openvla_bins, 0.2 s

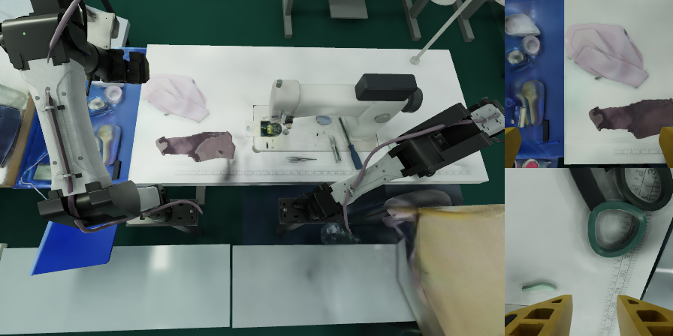R 533 -39 850, -11 32 94, 14 94 -30, 28. L -303 -219 599, -5 -19 98, 100 1 6, 94. Camera 840, 5 -31 -95

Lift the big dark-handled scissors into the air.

128 128 128 128 128 127 77 128 128 128 128 128 128 255
